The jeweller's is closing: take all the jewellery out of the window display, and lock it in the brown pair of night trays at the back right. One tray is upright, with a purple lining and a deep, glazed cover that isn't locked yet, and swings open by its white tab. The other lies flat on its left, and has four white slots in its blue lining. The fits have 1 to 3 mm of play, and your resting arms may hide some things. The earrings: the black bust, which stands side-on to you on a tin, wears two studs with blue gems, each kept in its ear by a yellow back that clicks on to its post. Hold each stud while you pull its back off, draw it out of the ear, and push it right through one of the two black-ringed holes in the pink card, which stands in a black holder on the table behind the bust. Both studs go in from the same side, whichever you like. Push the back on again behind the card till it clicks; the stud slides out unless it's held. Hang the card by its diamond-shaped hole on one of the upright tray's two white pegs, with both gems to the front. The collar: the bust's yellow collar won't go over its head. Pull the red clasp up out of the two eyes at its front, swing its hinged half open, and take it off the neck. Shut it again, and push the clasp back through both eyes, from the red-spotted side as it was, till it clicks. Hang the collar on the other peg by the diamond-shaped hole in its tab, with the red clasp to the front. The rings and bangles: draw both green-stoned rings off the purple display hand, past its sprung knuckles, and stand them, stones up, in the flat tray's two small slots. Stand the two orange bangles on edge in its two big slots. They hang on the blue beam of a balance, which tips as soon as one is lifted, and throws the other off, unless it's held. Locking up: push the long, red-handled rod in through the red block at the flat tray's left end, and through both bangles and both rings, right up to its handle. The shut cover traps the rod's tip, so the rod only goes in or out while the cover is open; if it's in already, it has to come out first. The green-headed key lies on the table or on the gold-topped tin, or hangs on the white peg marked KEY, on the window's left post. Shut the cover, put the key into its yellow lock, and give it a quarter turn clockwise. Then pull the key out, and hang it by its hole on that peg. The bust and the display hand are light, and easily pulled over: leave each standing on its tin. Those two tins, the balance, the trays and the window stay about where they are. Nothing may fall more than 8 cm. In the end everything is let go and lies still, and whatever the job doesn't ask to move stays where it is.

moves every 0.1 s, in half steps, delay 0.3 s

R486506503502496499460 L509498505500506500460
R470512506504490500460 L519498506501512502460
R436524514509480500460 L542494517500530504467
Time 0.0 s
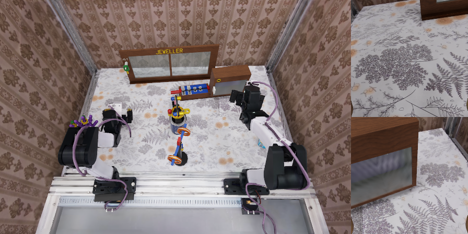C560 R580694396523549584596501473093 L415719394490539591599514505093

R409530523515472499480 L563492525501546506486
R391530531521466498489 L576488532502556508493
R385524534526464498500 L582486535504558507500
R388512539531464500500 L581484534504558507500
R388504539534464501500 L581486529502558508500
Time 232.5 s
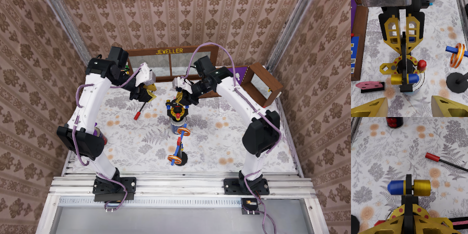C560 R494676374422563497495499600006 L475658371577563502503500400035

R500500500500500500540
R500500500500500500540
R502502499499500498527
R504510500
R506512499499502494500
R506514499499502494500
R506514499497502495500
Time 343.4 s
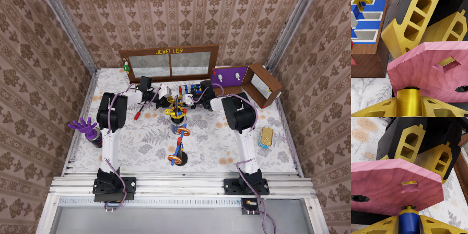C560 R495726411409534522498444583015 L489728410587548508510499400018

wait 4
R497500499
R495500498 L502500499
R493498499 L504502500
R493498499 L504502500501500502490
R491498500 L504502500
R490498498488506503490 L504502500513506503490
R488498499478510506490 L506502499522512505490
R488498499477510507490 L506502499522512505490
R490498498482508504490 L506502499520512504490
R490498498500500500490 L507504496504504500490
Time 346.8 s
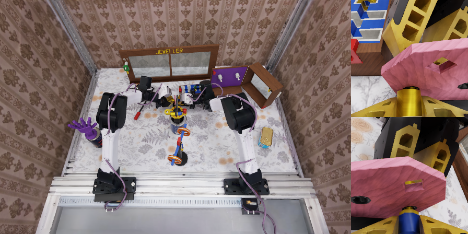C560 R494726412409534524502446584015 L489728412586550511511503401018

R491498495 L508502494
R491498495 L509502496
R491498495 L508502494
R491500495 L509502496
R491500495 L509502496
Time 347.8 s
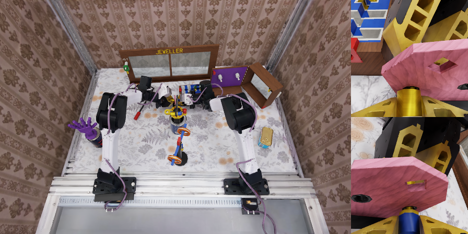C560 R494726412409534524500444583015 L489728411586550511512501401018

R493498495 L508502494
R493500495 L509502496
R493500495 L509502496
R493498495 L509502496
R493500495 L509502496
R493500495 L509502496
R493500495 L509502496
R493500495 L509502496
R493500495 L507502496
R493500495 L507502496
R498500496501496502490 L505502496497504499490
R504500498499494503490 L500500496496506502490
R504500498499494503490 L500500496498508501490
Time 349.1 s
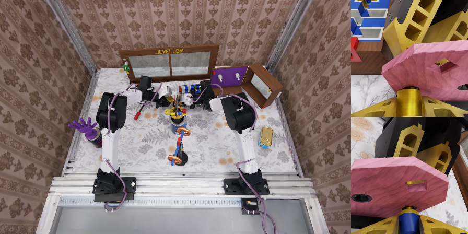C560 R494726412409535524500443582015 L489728411586550511512501401018

R507502496497492504490 L498502496498510501490
R511504499497492504490 L496502495499512503490
R512506501496494502490 L496504497500510500490
R511510499494496501490 L497510499502508499490
R510514497493496499490 L499514498501508497490
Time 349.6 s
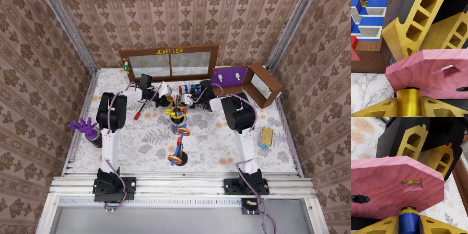C560 R494725411408533523499442581015 L488727411584553508511498401017

R511516499491498500490 L497516499501506497490
R511516499491498500490 L497516499501506497490
R511516499491498500490 L498516501500506496490
R511516499491498500490 L498516501500504496490
R511516499491498500490 L498516501
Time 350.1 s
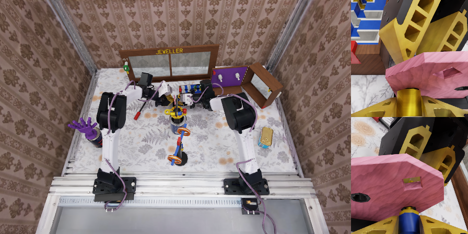C560 R493724411408532521498440580015 L488726411584554507509498400018

R511516499491498500490 L498516501
R511516499491498500490 L498516501
R508516498491498500490 L498516501
R506516499493500499490 L496516502
R505514502 L495514503
R504512503 L493512504
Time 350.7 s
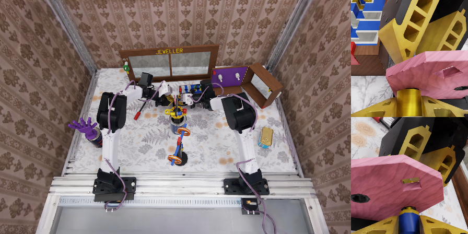C560 R494724411407532520497442581015 L489726410584554506508498400018

R504508503 L491508504
R502508504 L491508504
R502508504 L492508506
R502508504 L492508506
R502508504 L491508504
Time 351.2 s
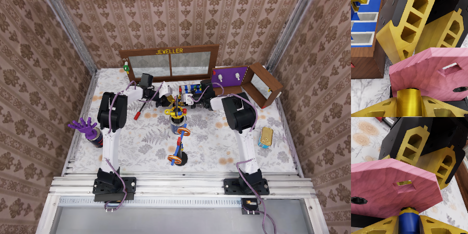C560 R494725411408533519497443582015 L489727410585552504506498400018

R502508504 L491508504
R502506504 L491508504
R502506504 L491506504
R502504504 L491506504
R502504504 L491504504
R502504504 L491506504
R502504504 L491504504
R502504504 L491504504
R502502504 L491504504
L491504504
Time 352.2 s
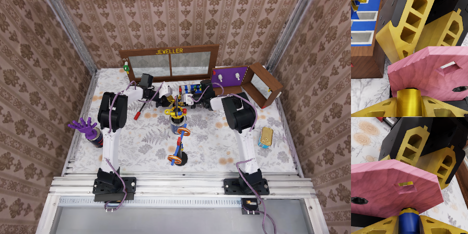C560 R494726411407533519497444583015 L489727410585552504506498400018

L491504504
L491502504
L491502504
L491504504
L491504504
L491504504
L491504504
L491502504
L491504504
L491502504
L491504504
L493502504
L493502504
L491502504
L491504504
L491504504
L493504504
L493502504
L493504504
L491504504
L491502504
L491504504
L493504504
L493502504
L491502504
L491504504
L491502504
L493504504
L493502504
L493502504
L491504504
R499500498 L495504503
R498498496500498500490 L498502501499500503490
R493496495501496502490 L500502500
R488494490501494502490
R488494490 L500502500
R485490487502494504490 L503502501501500502490
R482488486500492504490 L504502500
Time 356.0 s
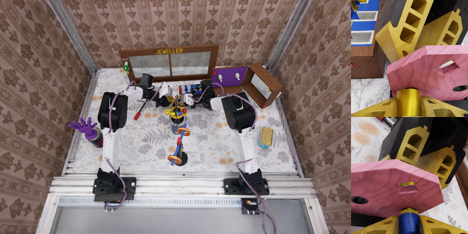C560 R494726411407532519497443582015 L489727410585552504506499400018

R480486483503490505490 L504502500
R478482482503488505490 L507502501
R478482482503488505490 L507502501
R478482482504488507490 L507502501
R479482484504488507490 L507502501
R479482484503490505490 L507502501
R479482484503490505490 L507502501
R479482484503490505490 L507502501
R479482484503490505490 L507502501
R479482484504490507490 L507502501
R479482484503490505490 L505502502
R481482485503490505490
R481484485503490505490
R481484485503490505490
R481484485503490505490
R481484485503490505490
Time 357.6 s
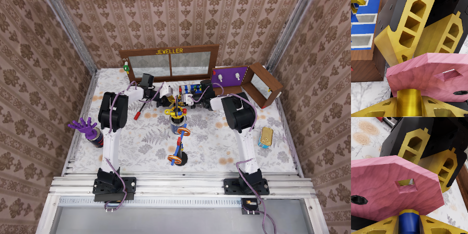C560 R494726411407532519497443582015 L490727410585552504505500400018

R481484485503490505490
R481484485503490505490
R481484485503490505490
R484484486503490505490
R484484486503490505490
R484486486503492505490
R484486486501492506490
R484486486503490505490
R484486486503492505490
R484486486501492506490
R484486486501490506490
R484486486501490506490
R484486486501492506490
R487486486500492504490
R488488488500492504490 L498504501
R492490493500494504490 L494504501
R497490495501496502490 L490504503
R497490495 L490504503
R499494498 L488504503
R502496499498500501490 L487506504499498503490
R505498502 L484506503
R508500503498502501490 L482506504499496503490
R509500505 L482506504
R509500505 L482506504
R509500505 L482506504
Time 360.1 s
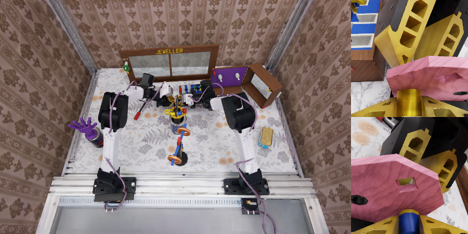C560 R494726411407532519497443582015 L490727410585552504505499400018

R509500505 L482506504
R509500505 L482506504
R509500505 L482506504
R509500505 L487506502
R509500505 L487506502
R506500504 L487506502
L487506502
L487506502
L487506500
L489506501
L489506501
L488506499
L489506501
L488506499
L488506499
L488506499
L488506499
L488506499
L489506501
L491504500
L491502500
L491504500
L492502502
L492502502
R500498500500500500514 L497502499498500501514
R497500499500500500508 L503502496500500500510
R497500499500500500506 L506500495500502500508
R494500496 L510498493
R491500495 L513490496
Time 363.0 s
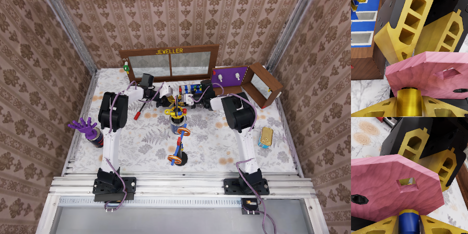C560 R495726411407532519497443582025 L489728411584554505506499400028

R491500495 L515490495500504496500
R490500494 L515490495500504496500
R492502493 L514490493500504496500
R492502493 L514490493500504496500
R492502493 L514490493500504496500
R492502493 L514490493500504496500
R492502493 L514488493500504496500
R492502493 L514488493500504496500
R495502494 L512490497500504496500
R496502495 L510490497500504496500
R496502495 L510490497500504496500
R496502497 L510488497500504496500
R496502497 L512488497500504496500
R496502497 L512488497500504496500
R496502495 L510490497500504496500
R496502497 L510490497500504496500
R496502497 L510490497500504496500
R496502497 L512490497500504496500
R496502497 L511490495500504496500
R496502497 L510488497500504496500
R496502497 L510490497500504496500
R498502496 L510488497500504496500
L510490497500504496500
L510488497500504496500
L510490497500504496500
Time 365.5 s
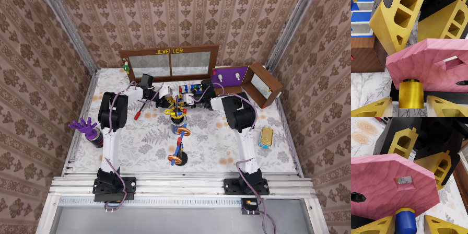C560 R495726411407532519497443582023 L489729411584555505507499400027

R509500500500500500523 L499486498500502496521
R517498503500500500523 L488484499500502496521
R535492503500500500512 L470478497500502496511
R551488504 L454472493500504496500
R569478491495500498500 L446450477499504494500
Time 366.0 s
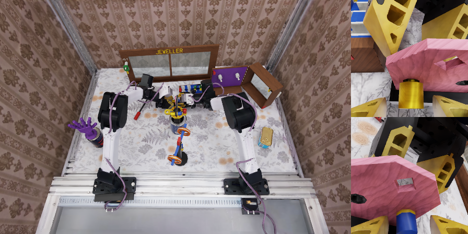C560 R494726411407532519497443582039 L489729411584555505507499400042

R580466476490500498500 L451426459500506491500
R566460467491500500500 L470416452502508490500
R555448453489498501500 L481396447505510487500
R549450440485498501500 L483394442505510487500
R550450429478498500500 L475396432500510487500
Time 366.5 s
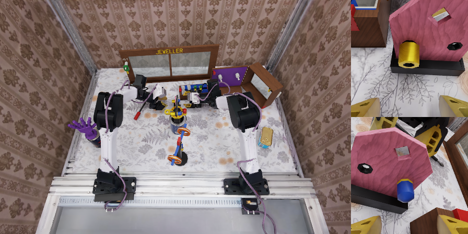C560 R504725411408533520499446584045 L479728409583556505508497400047

R539460447482498500500 L483418448499508489500
R534452434478500500500 L481410438501508488500
R532448415470502499500 L476400420498510487500
R528432388462502501500 L480386401497510486500
R523416384461504502500 L486372395501510484500
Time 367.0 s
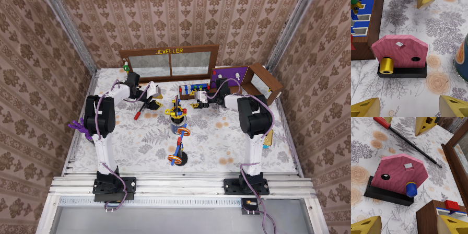C560 R512715403408534518500452588045 L475714400585553504504500400047

R516416378456504501500 L509380382498512483500
R510426375449506501500 L526392371496514482500
R503444387449506501500 L538414379494514483500
R494460398453504499500 L547428388492514484500
R492470410454504498500 L548436403493510486500
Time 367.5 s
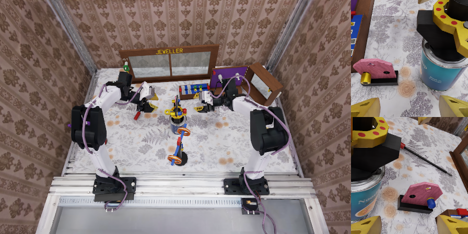C560 R515699387408537516502464593045 L471698385587550502501502400047

R484478418458504496500 L535446427494506487500
R481480429464506495500 L526454449497504488500
R482486440469506495500 L521458470498502487500
R485492452473508495500 L517466476499504489500
R490496462477508494500 L516466474499504489500
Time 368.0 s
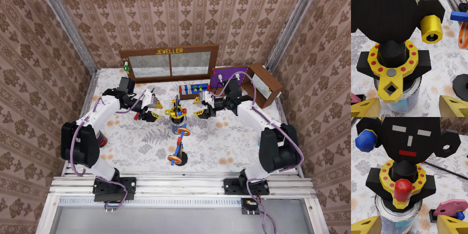C560 R512687371408538509503483599045 L478689367588546494494500400047

R494500470481508494500 L515464477502504490500
R497500475484508495500 L512466479504504489500
R498500479487506495500 L510468484504504489500
R497502479488506495500 L508472485504504489500
R497502479490504494500 L509472487504504489500
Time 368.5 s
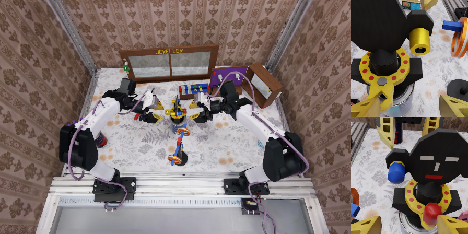C560 R508684364408539506504494600045 L480687365589546494494498400047

R497500479491504495500 L509472487504504489500
R500500482493504495500 L509470487504504489500
R503500487496506495500 L509470487504504489500
R506502490496504495500 L508470485502504490500
R507504492497504495500 L508470485504504489500
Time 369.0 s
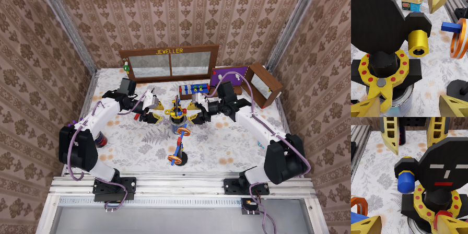C560 R505683361408540505505499600045 L480687365589546494494498400047

R507504492 L508470485504504489500
R507504492 L509472487504504489500
R507504492 L509470487504504489500
R506504490 L509470487504504489500
R506504490 L508470485502504490500
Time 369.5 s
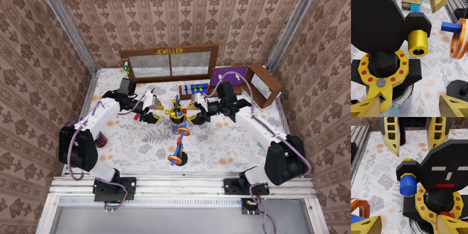C560 R505682361409541505505499600045 L480687364589545494494498400047

R506504490 L509470487504504489500
R507504492 L508470485504504489500
R509504491 L508470485505504491500
R507502492 L508470485505504491500
R505504493 L509470487505504491500
R505504493 L508470485505504491500
R505504493 L509470487505504491500
R505504493 L509470487505504491500
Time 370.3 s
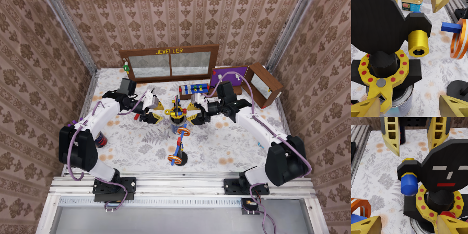C560 R505682361409541506506499600045 L480687365589545494494498400047

R505504493 L509470487503504492500
R505504493 L509470487505504491500
R505504493 L509470487505504491500
R504504494 L508470485505504491500
R503504496 L509470487505504491500
R502504499 L509470487505504491500
R502504499 L509470487505504491500
L509470487505504491500
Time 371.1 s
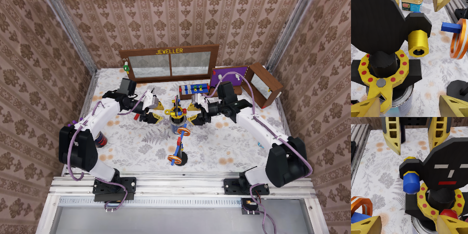C560 R506682360409542506507499600045 L480687365589545494494498400047

L509470487505504491500
L507474488503504492500
L505482493501502493500
L503492496
L502496499
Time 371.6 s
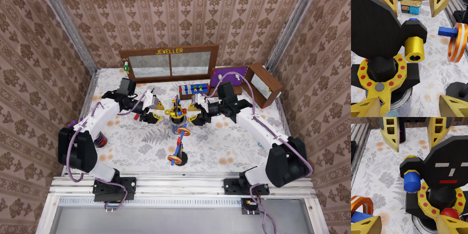C560 R506682360410542506507500600045 L480685363590544494493499400047

hold
hold
hold
hold
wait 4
R492498502 L506502499
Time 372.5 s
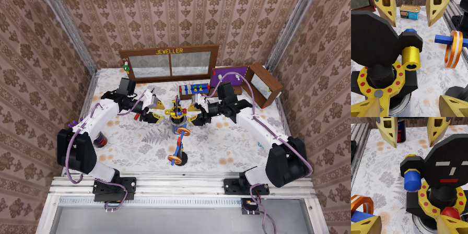C560 R506683360410542506507500600045 L481683363591542493493499400047

R485498505 L513502498
R480496505 L518502496
R478494509 L518502500
R479492512500500504500 L517502503
R479490517 L516504505
R482490518 L516506505504496503500
R484492517 L514506506504494505500
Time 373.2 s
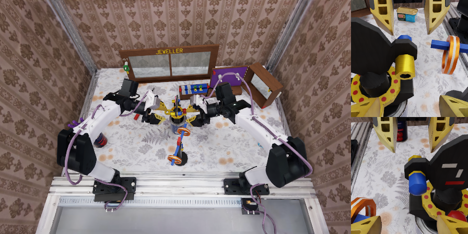C560 R504683359410543505506501600045 L484683361591541491491499400047

R486492516 L509506509504494505500
R487492515 L503504514504494505500
R489492514 L499506516504494507500
R493488512 L498508514504494507500
R492490511 L498508514504494507500
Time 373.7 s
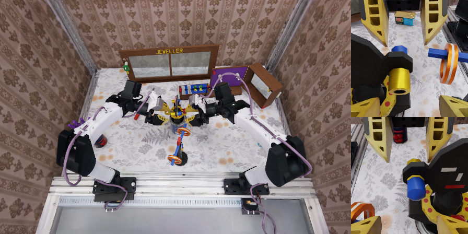C560 R503683359410543505506502600045 L487683360592539490490498400047

R492490511 L498508514504494507500
R492490511 L498508514504494507500
R492490511 L498508514505494506500
R492490511 L499506512504496505500
R492490511 L498504510504496505500
